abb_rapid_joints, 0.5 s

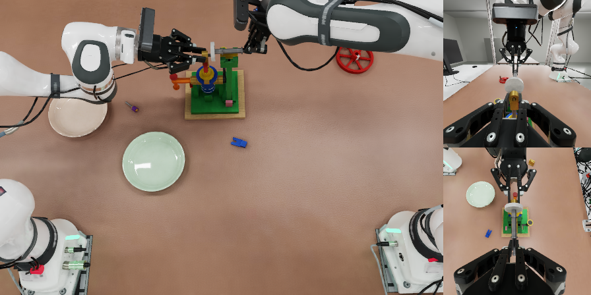R joints 27 14 14 -106 12 131 -57, 486 -59 268, 2 30 -95, 100 0 2, 12. L joints 47 79 -81 -131 6 172 84, 486 74 242, -2 -97 -25, -100 2 1, 25. Camera -66 13 1039, 33 1 -94, -2 -100 -2
T_ROB_R: MoveAbsJ [27.4,14.4,13.5,-105.5,12.1,131.4,-56.5], vmax, fine, tool0;
T_ROB_R: g_MoveTo 11.8;
T_ROB_L: MoveAbsJ [47.2,79.4,-80.6,-131.2,5.8,171.9,83.6], vmax, fine, tool0;
T_ROB_L: g_MoveTo 25.4;

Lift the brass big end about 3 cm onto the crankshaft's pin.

T_ROB_R: MoveAbsJ [28.1,15.6,13.5,-104.1,11.0,131.5,-55.0], vmax, fine, tool0;
T_ROB_R: g_MoveTo 0.2;
T_ROB_L: MoveAbsJ [47.3,79.5,-80.7,-131.1,5.8,172.1,83.7], vmax, fine, tool0;
T_ROB_L: g_MoveTo 0.0;
